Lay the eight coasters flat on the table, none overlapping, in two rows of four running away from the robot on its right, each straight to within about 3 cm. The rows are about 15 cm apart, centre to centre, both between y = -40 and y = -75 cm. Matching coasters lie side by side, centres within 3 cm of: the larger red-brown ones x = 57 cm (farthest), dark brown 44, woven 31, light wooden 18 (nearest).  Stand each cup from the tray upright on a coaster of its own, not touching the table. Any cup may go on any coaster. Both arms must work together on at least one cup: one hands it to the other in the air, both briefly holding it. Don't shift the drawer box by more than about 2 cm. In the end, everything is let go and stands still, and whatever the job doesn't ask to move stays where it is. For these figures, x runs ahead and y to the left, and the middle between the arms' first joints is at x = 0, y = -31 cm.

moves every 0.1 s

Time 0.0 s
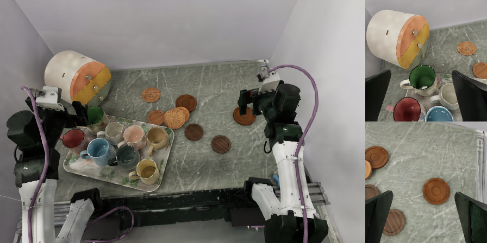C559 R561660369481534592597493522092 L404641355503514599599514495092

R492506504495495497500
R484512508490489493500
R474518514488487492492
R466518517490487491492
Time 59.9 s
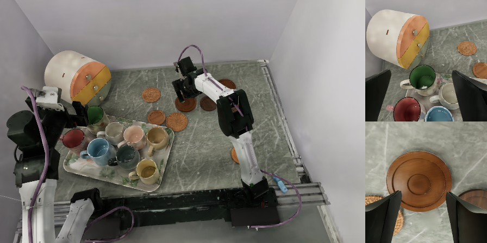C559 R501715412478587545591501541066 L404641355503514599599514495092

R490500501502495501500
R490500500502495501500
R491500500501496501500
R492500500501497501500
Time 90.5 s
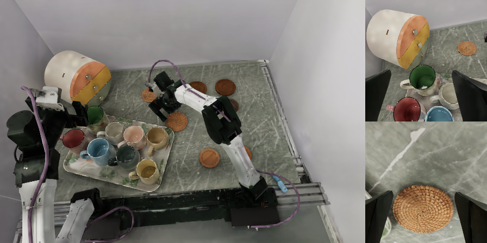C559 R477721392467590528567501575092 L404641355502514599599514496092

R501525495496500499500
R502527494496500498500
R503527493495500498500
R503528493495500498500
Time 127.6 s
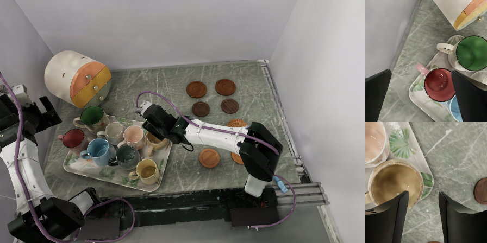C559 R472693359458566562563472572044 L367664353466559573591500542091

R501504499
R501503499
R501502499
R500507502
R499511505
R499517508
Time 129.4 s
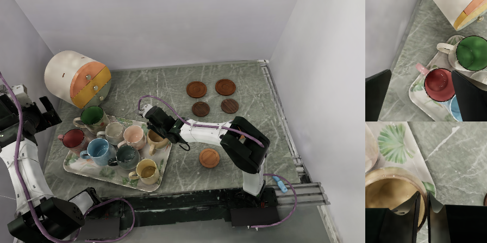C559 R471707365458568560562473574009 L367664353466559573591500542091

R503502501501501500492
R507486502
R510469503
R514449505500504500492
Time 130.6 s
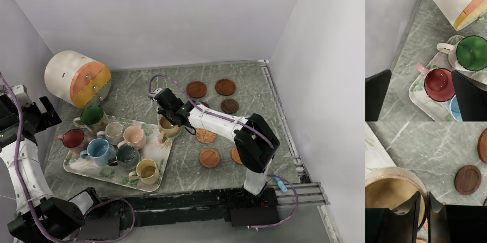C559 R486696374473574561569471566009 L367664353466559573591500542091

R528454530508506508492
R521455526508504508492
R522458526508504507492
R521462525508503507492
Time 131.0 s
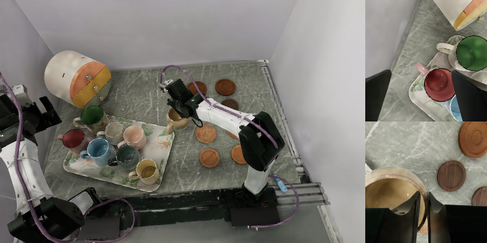C559 R496695382477574564574471560009 L367664353466559573591500542091

R525463528508504507492
R519462524508503507492
R522462527509504507492
R520462529509503507492
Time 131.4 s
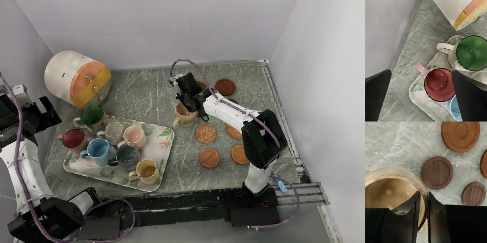C559 R505695388481574565577471556009 L367664353466559573591500542091

R524463533509503507492
R516462528509502507492
R519462532510503507492
R518464534510502506492
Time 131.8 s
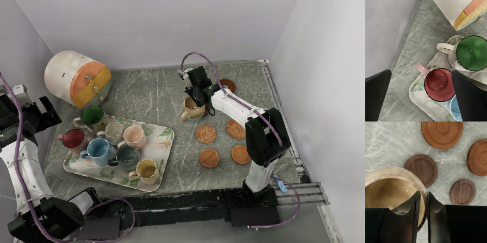C559 R514694394484574566581471552009 L367664353466559573591500542091

R522467538509503506492
R515469533509502506492
R519473534509503505492
R520475533508503504492
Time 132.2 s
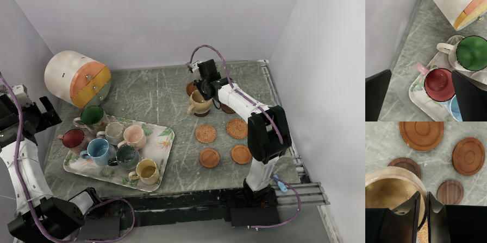C559 R524692401487573567584472547009 L367664353466559573591500542091

R524474538508503504492
R516472535509502504492
R521472535509503504492
R522472534508503503492
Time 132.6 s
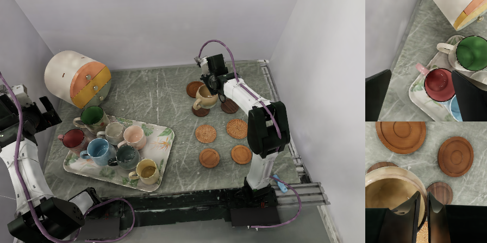C559 R532693408490573568586472543009 L367664353466559573591500542091

R526473539508504503492
R519473533508502503492
R523475531507503503492
R524476530507503502492
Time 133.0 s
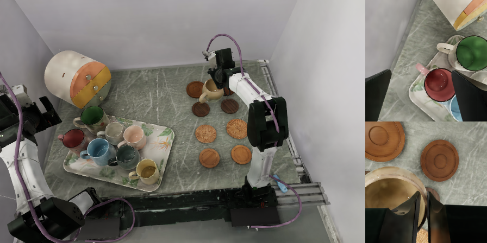C559 R540693416493572569588472538009 L367664353466559573591500542091

R527475536507504503492
R521474530507503503492
R525475529506503502492
R526476529506503502492
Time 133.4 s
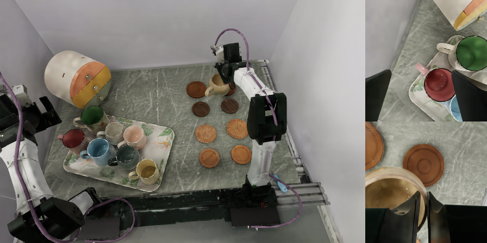C559 R549693424497571570590472533009 L367664353466559573591500542091

R528477533506503502492
R531482535507505502492
R534487534506507502492
R529489530506507502492
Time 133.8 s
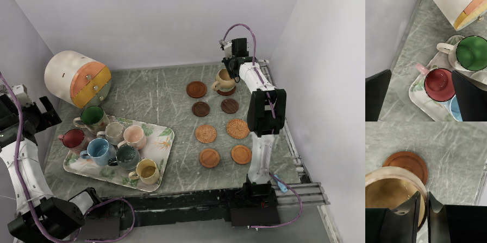C559 R559695433501571570592472527009 L367664353466559573591500542091

R517495522506506501492
R507497514506506501492
R499497511507505501492
R498496511508505502492
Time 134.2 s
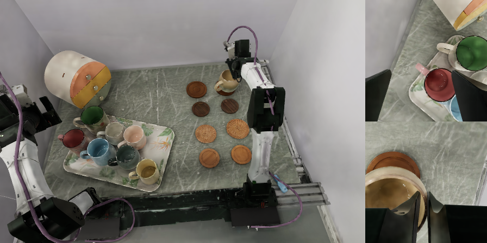C559 R564701435504573569593472523009 L367664353466559573591500542091

R497497512508504502492
R496496512508503502492
R495493512509502502492
R495491513509502502492
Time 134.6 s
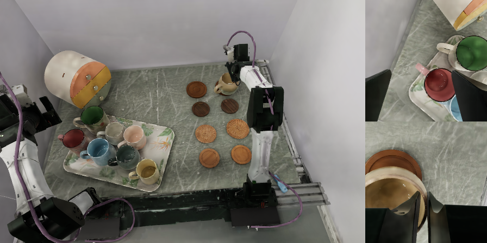C559 R564706435505573568594472522009 L367664353466559573591500542091

R495489513509502502492
R495490512508502501492
R495492510507502501492
R495492509506501501492
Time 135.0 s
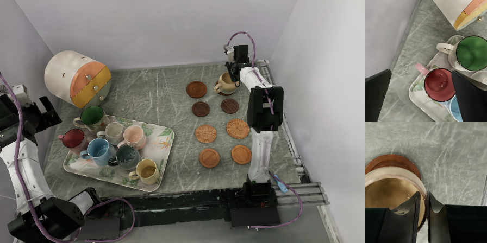C559 R564706436506570571594472520009 L367664353466559573591500542091

R495493507505501501492
R495493506504501501492
R495493506504501501492
R495493505504501501492
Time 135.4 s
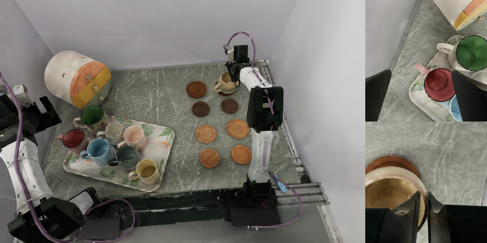C559 R564706436506570571594472520009 L367664353466559573591500542091

R495493505504501501492
R495494505504501501492
R495494504503501501492
R496493503
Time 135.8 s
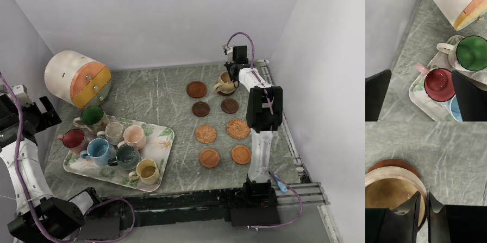C559 R563706437506569573594472519009 L367664353466559573591500542091

R498493503
R500493503
R501493503
R501493503
R502493503
R502493503
R501493502
R501493502
R501493502
R501494502
R501494502
R501494502
R501494502
R500495502
R500495502
R500495502
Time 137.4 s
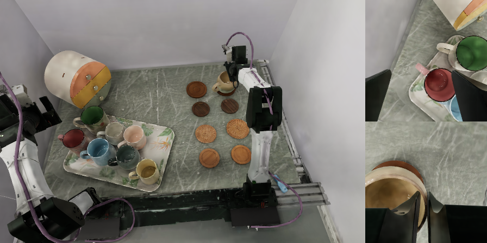C559 R562706437506568573594472518009 L367664353466559573591500542091

R500501501
R500507501
R499509500
R500510498
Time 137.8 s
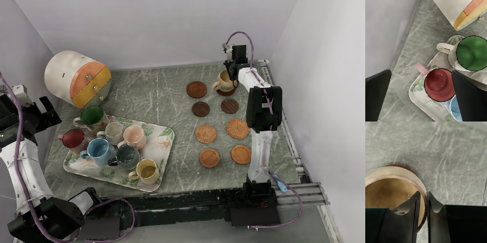C559 R562704439506566575594472518009 L367664353466559573591500542091

R500511496498500500526
R500512495497500500526
R500513494497500500524
R500516490494500500500
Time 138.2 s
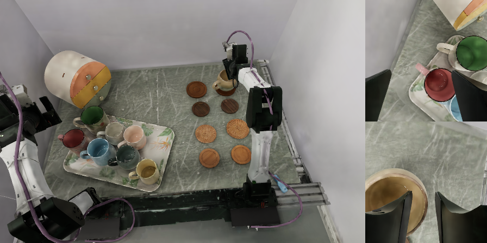C559 R562703441506563577594471517034 L367664353466559573591500542091

R500518489493500500500
R500518488493500500500
R500518488493500500500
R498501485493497501500
R495482484493495501500
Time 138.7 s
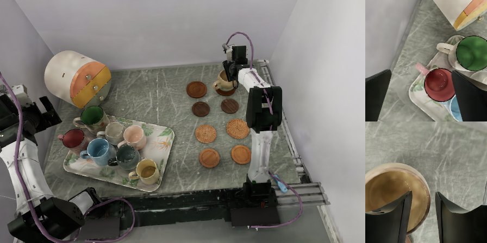C559 R562705438505566575594472518034 L367664353466559573591500542091

R492460485495493501500
R491443486496492501500
R480436484498491501500
R469438480499490501500
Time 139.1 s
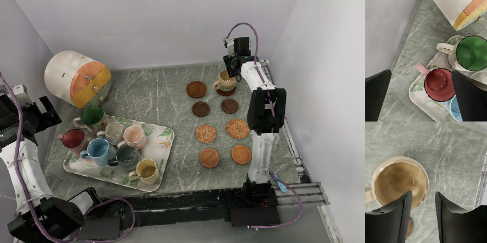C559 R560692435501569572594475523034 L367664353466559573591500542091

R460459473498490501500
R452477471497489501500
R449490472496490501500
R462501477495492501500
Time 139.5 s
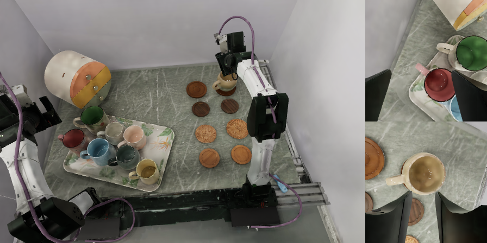C559 R547683427494570572592475532034 L367664353466559573591500542091

R465504479496494501500
R466503478497495501500
R461501475497495502500
R464495481499495502500
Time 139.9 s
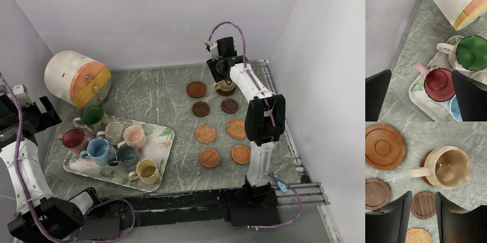C559 R537686420489573568590478538034 L367664353466559573591500542091

R463493482500495502500
R465495480500496501500
R463499476498495501500
R468499480499496501500
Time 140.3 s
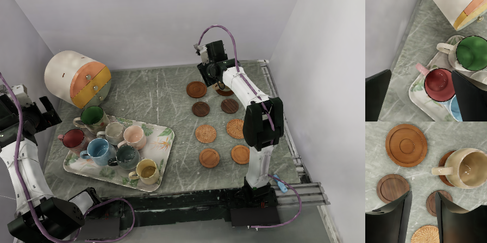C559 R526685413483573566588480544034 L367664353466559573591500542091

R467497481499496501500
R468498480499497501500
R464498478499496500500
R469499480499497500500
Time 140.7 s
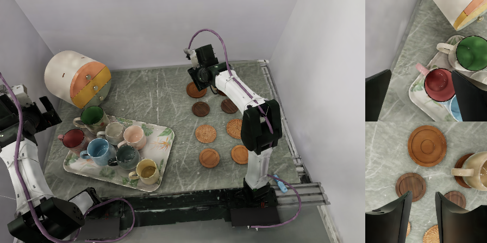C559 R515685407478574564585482549034 L367664353466559573591500542091

R468499479499497500500
R469499479498497500500
R466500477498497500500
R471499480498497500500
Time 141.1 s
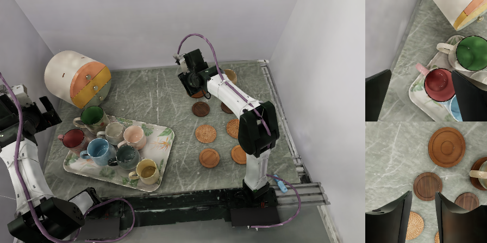C559 R505685401475575561583484554034 L367664353466559573591500542091

R469499479499497500500
R470498479499497500500
R466498477499497500500
R470498480499497500500
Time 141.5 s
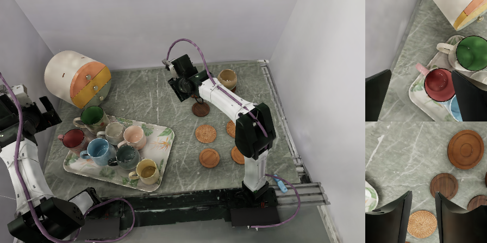C559 R495686394471576559580486558034 L367664353466559573591500542091

R469497480499497500500
R469497482499497500500
R465496481499497500500
R468496485
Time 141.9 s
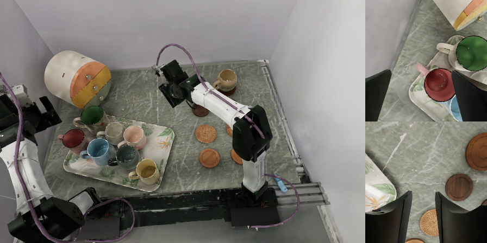C559 R485684387467576556577488562034 L367664353466559573591500542091

R466498485499497500505
R466505485498497499505
R462508483498497499500
R467512485497497498500
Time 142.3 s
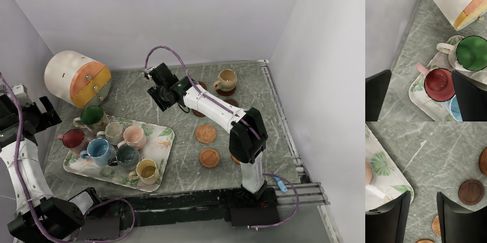C559 R475682381462575554574490566038 L367664353466559573591500542091

R466514484497497498500
R466513484497497498500
R461511483497497498500
R467511485498497498500
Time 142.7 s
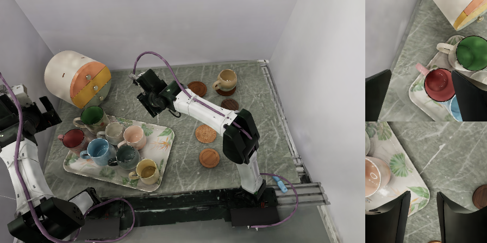C559 R464682374458575551571492570038 L367664353466559573591500542091

R466514484497497498500
R470518485497497497500
R469518487497497497500
R471519487498497497500
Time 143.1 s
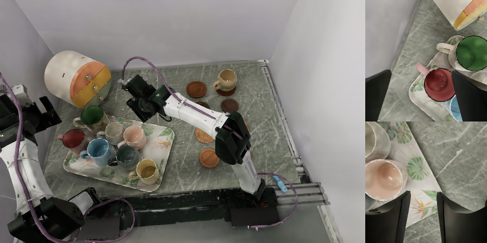C559 R455684369456576547568494573038 L367664353466559573591500542091

R478522489498496498500
R484523493498495498500
R487524497498495499500
R486526497497494499500
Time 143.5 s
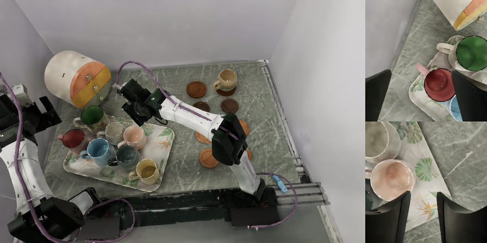C559 R452685366454576545566496575038 L367664353466559573591500542091

R486528496497494499500
R486528496497494498500
R486528496498493498500
R486527496498493498500
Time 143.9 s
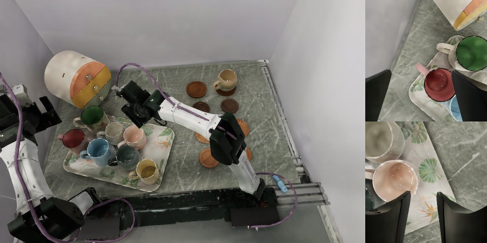C559 R450688365452577542564498577038 L367664353466559573591500542091

R486526496499493499500
R488524496499494498500
R490522497499495498500
R491519498500495498500
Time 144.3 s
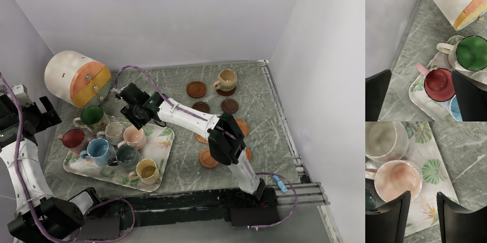C559 R449690364451577540562499578038 L367664353466559573591500542091

R491518499500496498500
R492518499500496497500
R493518499500496497500
R494516499500496498500
